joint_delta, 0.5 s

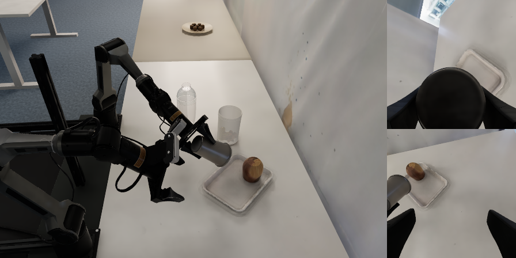R joints -6 61 -54 12 45 1, 300 -268 263, 68 12 -72, -5 -98 -21, 99. L joints -43 104 -64 6 -9 56, 391 -49 165, 66 -58 -48, -61 -5 -79, 69. Camera 299 -783 851, 6 77 -63, 100 -7 1

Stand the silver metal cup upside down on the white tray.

R495505505478457490501 L497563297419647353460
